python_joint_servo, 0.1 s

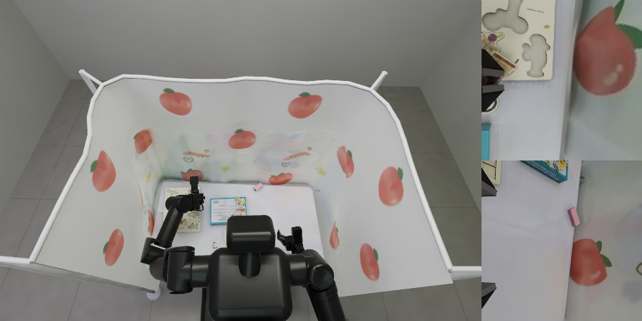R joints 58 -18 -2 -141 -15 26 -5, 251 -229 146, 80 12 -59, 14 -99 -1, 86. L joints -12 32 -18 -96 72 60 45, 473 268 80, 48 3 -88, 6 -100 0, 10. Camera -112 40 1499, 51 -2 -86, -1 -100 1
right.servo_j([1.020, -0.309, -0.027, -2.452, -0.256, 0.446, -0.082])
right.gripper.move(0.086)
left.servo_j([-0.209, 0.559, -0.307, -1.671, 1.255, 1.042, 0.791])
left.gripper.move(0.010)

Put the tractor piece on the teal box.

left.servo_j([-0.235, 0.564, -0.375, -1.701, 1.228, 1.074, 0.740])
left.gripper.move(0.005)
